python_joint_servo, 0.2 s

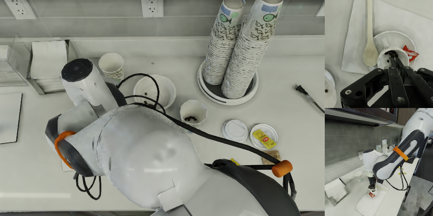R joints 28 31 10 -108 -9 138 12, 501 389 79, -1 -1 -100, -53 85 0, 8. Camera 204 157 893, 44 7 -89, 14 -99 -1
arm.servo_j([0.487, 0.542, 0.181, -1.885, -0.151, 2.416, 0.209])
arm.gripper.move(0.008)

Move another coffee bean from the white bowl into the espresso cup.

arm.servo_j([0.499, 0.546, 0.177, -1.880, -0.159, 2.426, 0.230])
arm.gripper.move(0.000)
